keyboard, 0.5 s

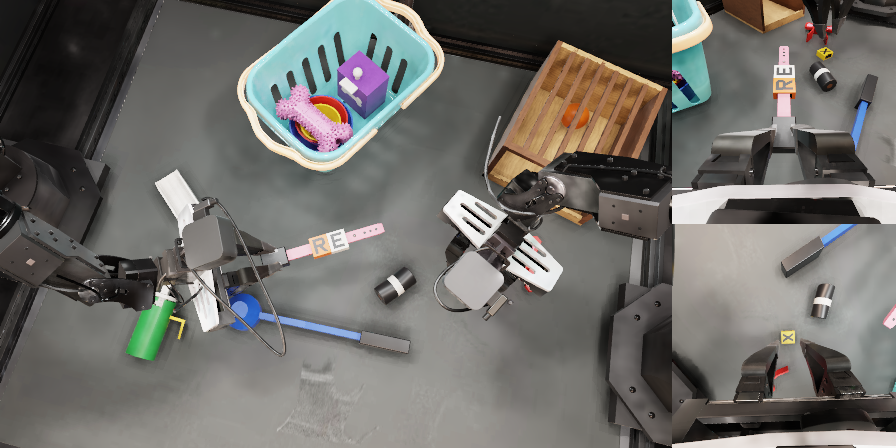R 165 646 124, -23 94 -26, -76 -1 65, 39. L -90 628 141, 78 58 23, 28 -1 -96, 23. Camera 700, -1 96 29, 100 1 0

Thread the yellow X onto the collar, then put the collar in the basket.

R> d1 f23 s1 L> x23
